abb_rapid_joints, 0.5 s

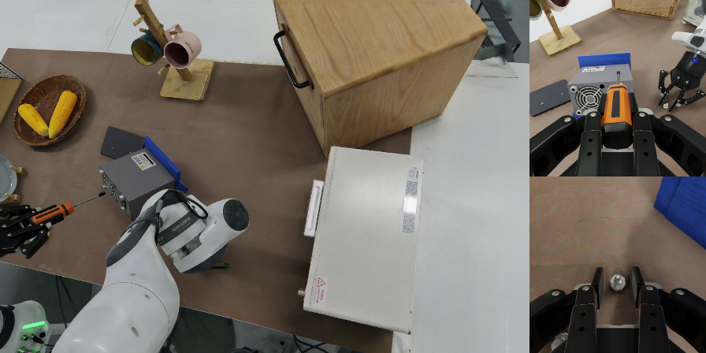R joints 16 -3 1 -153 67 129 -139, 337 -122 15, -15 69 -71, 98 22 0, 31. L joints -17 -42 -18 -145 140 199 -146, 321 59 272, 70 -48 -53, -59 -80 -6, 26. Camera 254 -572 924, 31 24 -92, 20 -96 -18
T_ROB_R: MoveAbsJ [16.2,-3.4,0.8,-153.0,67.0,129.2,-138.6], vmax, fine, tool0;
T_ROB_R: g_MoveTo 31.1;
T_ROB_L: MoveAbsJ [-17.1,-41.7,-18.1,-145.1,139.6,199.4,-146.0], vmax, fine, tool0;
T_ROB_L: g_MoveTo 26.2;

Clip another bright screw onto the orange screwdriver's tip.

T_ROB_R: MoveAbsJ [15.8,-3.6,0.9,-153.0,66.6,128.8,-138.1], vmax, fine, tool0;
T_ROB_R: g_MoveTo 0.0;
T_ROB_L: g_MoveTo 0.0;
